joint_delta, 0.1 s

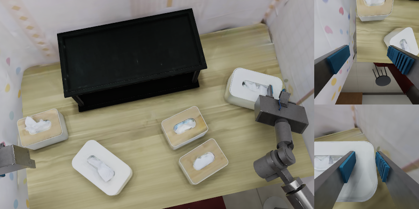R joints 95 -98 74 84 -52 -56 -118, 432 -437 94, 71 -41 -57, -51 -86 -2, 38. L joints -122 -77 111 -115 -35 137 -39, 369 386 234, 0 -2 -100, 1 -100 2, 74. Camera 210 37 1063, 27 -7 -96, -25 -97 0

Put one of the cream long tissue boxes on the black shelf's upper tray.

R504498499500500492494462
